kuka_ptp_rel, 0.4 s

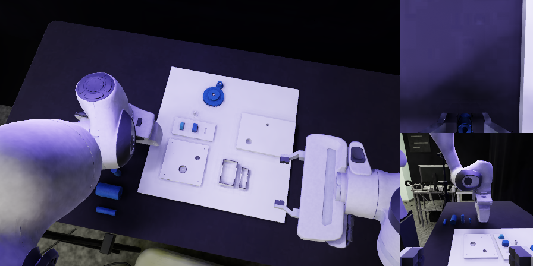R joints -94 63 78 -141 11 134 -67, 449 -185 210, -1 95 -31, 100 1 0, 77. L joints -34 35 24 -129 -33 155 60, 515 199 30, -3 2 -100, 3 -100 -2, 12. Camera 305 -50 807, 33 7 -94, 22 -98 0

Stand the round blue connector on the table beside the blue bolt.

R: GRIP(77.9)
L: PTP_REL {A1 1.87, A2 1.85, A3 -2.21, A4 0.88, A5 -1.47, A6 1.38, A7 1.34}
L: GRIP(0.0)
